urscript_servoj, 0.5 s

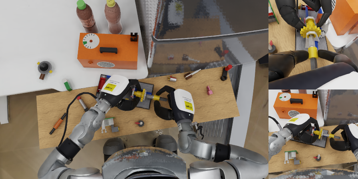R joints -2 -65 64 -47 23 42 -61, 253 -76 83, 36 69 -63, 93 -33 17, 19, tips -19 104 186, -18 137 193, -18 100 111, -38 101 107, -57 106 101. L joints 0 45 -37 -21 21 11 -6, 270 -3 78, -9 -75 -65, 97 -22 12, 23, tips 10 103 189, 12 141 194, 12 102 112, 31 108 109, 49 113 101. Camera 117 22 891, 21 -1 -98, -5 -100 0
servoj([-0.0415, -1.1361, 1.1228, -0.8181, 0.3952, 0.7248, -1.0631]) # right
rq_move(209) # right
set_thumb([-0.019, 0.104, 0.186]) # right
set_index([-0.018, 0.137, 0.193]) # right
set_middle([-0.018, 0.100, 0.111]) # right
set_ring([-0.038, 0.101, 0.107]) # right
set_little([-0.057, 0.106, 0.101]) # right
servoj([-0.0067, 0.7854, -0.6476, -0.3646, 0.3686, 0.1896, -0.1084]) # left
rq_move(199) # left
set_thumb([0.010, 0.103, 0.189]) # left
set_index([0.012, 0.141, 0.194]) # left
set_middle([0.012, 0.102, 0.112]) # left
set_ring([0.031, 0.108, 0.109]) # left
set_little([0.049, 0.113, 0.101]) # left

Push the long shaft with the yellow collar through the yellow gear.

servoj([-0.0557, -1.0991, 1.1291, -0.8191, 0.3963, 0.7550, -1.0793]) # right
rq_move(255) # right
set_index([-0.018, 0.136, 0.193]) # right
servoj([-0.0079, 0.7844, -0.6480, -0.3639, 0.3690, 0.1894, -0.1070]) # left
rq_move(183) # left
set_thumb([0.010, 0.103, 0.188]) # left
